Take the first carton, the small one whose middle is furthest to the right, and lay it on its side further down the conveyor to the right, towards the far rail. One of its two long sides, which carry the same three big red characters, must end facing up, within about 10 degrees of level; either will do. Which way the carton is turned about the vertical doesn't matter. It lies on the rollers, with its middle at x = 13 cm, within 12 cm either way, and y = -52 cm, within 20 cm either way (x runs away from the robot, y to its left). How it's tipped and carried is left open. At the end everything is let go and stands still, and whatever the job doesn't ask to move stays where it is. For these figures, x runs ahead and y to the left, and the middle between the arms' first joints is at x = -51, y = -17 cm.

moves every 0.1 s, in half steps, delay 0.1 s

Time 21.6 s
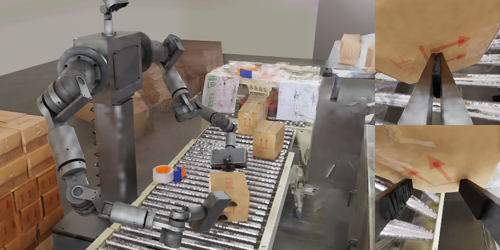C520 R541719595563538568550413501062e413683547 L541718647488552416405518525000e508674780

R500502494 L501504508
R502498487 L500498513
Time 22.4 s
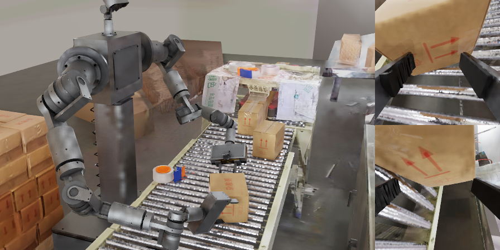C520 R540716589564537568550413501095e412682546 L542715654488552415405519525067e510679788

R494490487 L501490515500500500519
R496490489 L503488514
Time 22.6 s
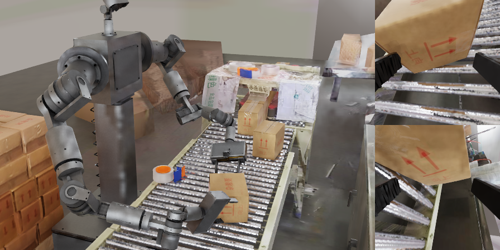C520 R539714588564537568550413501095e411681544 L542713656488552415405519525095e510680790

R493484486 L502484518
R492484482 L503482520
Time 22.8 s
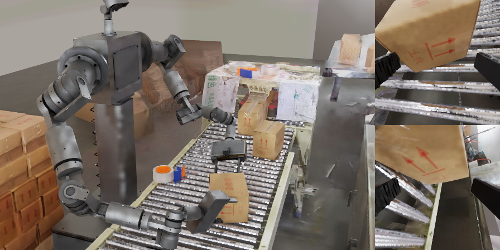C520 R538712586564537568550413501095e410680543 L542711658488552415405519525096e510681792

R492484482 L503482520
R492484484 L503484520
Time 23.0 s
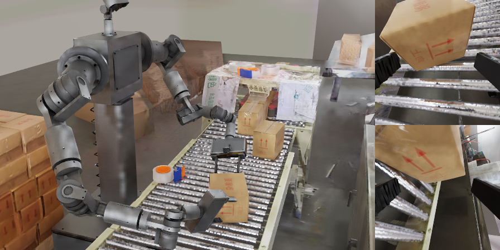C520 R537711584563537568550413501095e409680542 L542710660488552415405519525096e511681794

R493488486 L501486516
R495494493 L501494508
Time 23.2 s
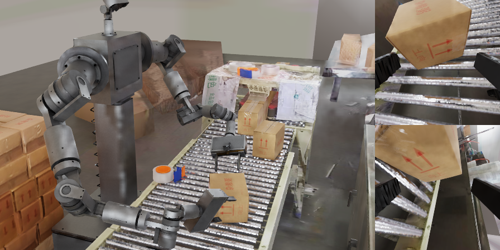C520 R537710583564537568550413501095e409679541 L542708662488552415405519525096e511682795

hold
hold
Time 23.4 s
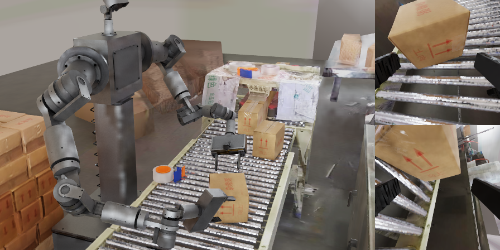C520 R536709582563537568550413501095e408679540 L542708663488552415405519525096e511682796

hold
hold
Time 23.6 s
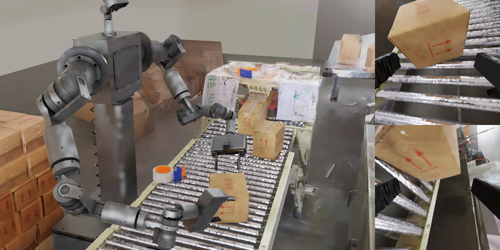C520 R536709582563537568550413501095e408679540 L542708663488552415405519525096e511682796

hold
hold
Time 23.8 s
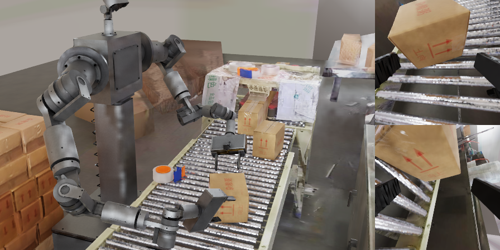C520 R536709582564537568550413501095e408679540 L542708663488552415405519525096e511682796

hold
hold
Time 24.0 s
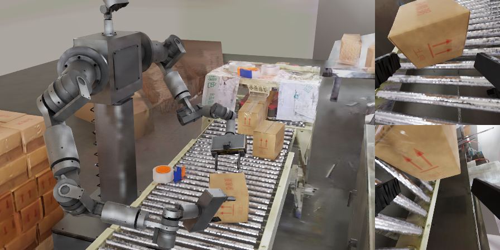C520 R536709582564537568550413501095e408679540 L542708663488552415405519525096e511682796

hold
hold
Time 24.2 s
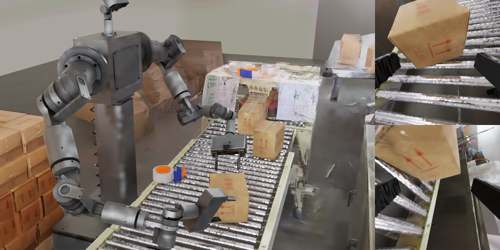C520 R536709582564537568550413501095e408679540 L542708663488552415405519525096e511682796

hold
hold
